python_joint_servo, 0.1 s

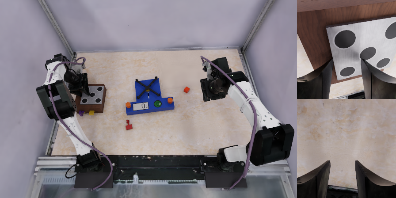R joints 12 77 69 -57 1 1, 281 -249 170, 39 7 -92, 19 -98 0, 40. L joints 21 120 100 -67 17 21, 373 410 85, 14 -26 -96, -2 -97 26, 47. Camera -169 10 967, 49 4 -87, 0 -100 -4
right.servo_j([0.214, 1.346, 1.198, -0.992, 0.023, 0.012])
right.gripper.move(0.040)
left.servo_j([0.362, 2.087, 1.741, -1.168, 0.304, 0.363])
left.gripper.move(0.047)

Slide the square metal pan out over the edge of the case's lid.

left.servo_j([0.296, 2.026, 1.653, -1.108, 0.304, 0.279])
left.gripper.move(0.046)
